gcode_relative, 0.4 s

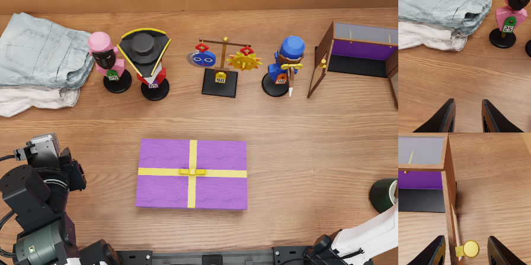R 422 -559 173, 74 -8 -67, -12 -99 -2, 33. L 234 321 205, 81 15 -57, 19 -98 1, 22. Camera 34 33 899, 33 -1 -94, -2 -100 0

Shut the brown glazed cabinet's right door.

T1 G91 G1 X-0.4 Y-0.2 Z-0.5 A0.0 B0.0 C0.0 S34.4
T2 G91 G1 X0.0 Y0.0 Z0.0 A0.0 B0.0 C0.0 S21.8
